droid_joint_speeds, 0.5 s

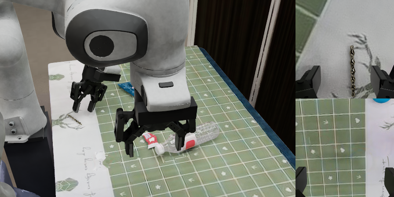R joints -1 -40 -1 -153 0 112 44, 329 -259 307, -1 1 -100, -100 1 1, 85. L joints 10 -5 -1 -171 -18 139 39, 201 251 45, -38 -26 -89, -76 -46 46, 55. Camera 214 -730 775, 17 79 -59, 98 -21 0

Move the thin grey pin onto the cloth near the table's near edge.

[0.00, 0.00, 0.00, 0.00, 0.00, 0.00, 0.00, 0.00, 0.03, -0.04, -0.01, 0.14, 0.03, -0.17, -0.04, 0.00]
